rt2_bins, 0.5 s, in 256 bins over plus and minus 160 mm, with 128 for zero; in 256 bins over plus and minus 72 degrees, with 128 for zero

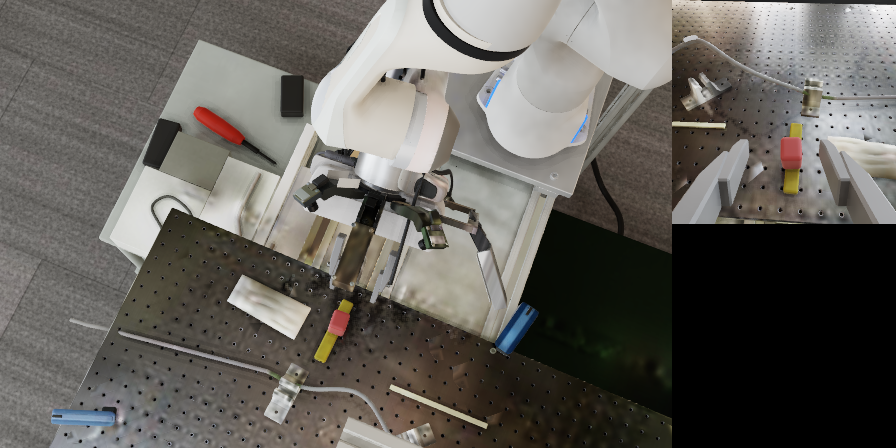R 144 391 489, -8 81 -58, 100 9 -1, 55. Camera 67 625 1659, 12 -25 -96, -91 -42 0

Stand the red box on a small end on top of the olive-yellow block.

0 128 128 128 128 128 128 78
